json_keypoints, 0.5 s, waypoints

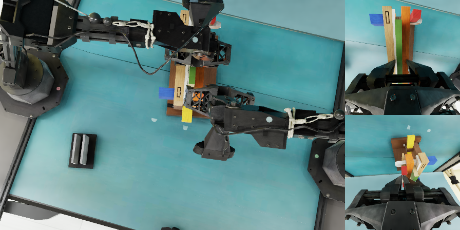R 58 -50 192, 47 20 -86, -18 97 13, 0. L 139 13 175, 24 5 -97, 18 -98 -1, 35. Camera -206 -21 979, 23 6 -97, 26 -97 0
{"right": {"points": [1.4, -74.0, 294.5, 60.0, -59.6, 190.3, 56.4, -40.1, 192.9]}, "left": {"points": [109.6, 7.2, 291.5, 143.8, -13.9, 175.1, 133.8, 40.3, 175.4]}}

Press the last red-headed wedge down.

{"right": {"points": [5.7, -68.9, 308.3, 64.6, -55.7, 204.1, 61.0, -36.2, 206.4]}, "left": {"points": [110.1, 6.3, 289.9, 144.1, -14.0, 173.2, 133.9, 41.3, 174.1]}}
